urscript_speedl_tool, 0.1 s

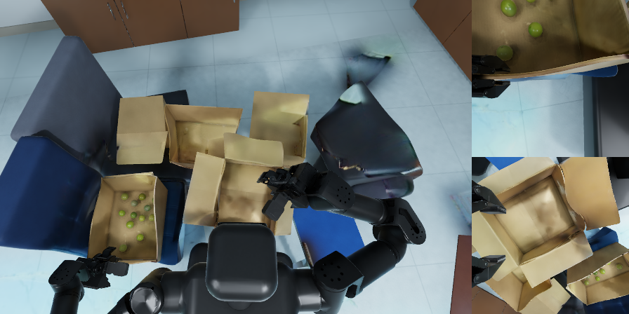R 105 893 309, -38 89 25, -75 -45 48, 59. L -534 1267 78, 13 98 13, -13 15 -98, 12. Camera 1370, 0 90 43, 100 0 0

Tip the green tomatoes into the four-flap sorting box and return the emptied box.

speedl(in_tool([0.000, 0.000, 0.000, 0.00, 0.00, 0.00]), a=5) # right
rq_move(115) # right
speedl(in_tool([-0.005, -0.009, -0.008, -0.02, -0.01, -0.01]), a=5) # left
rq_move(255) # left
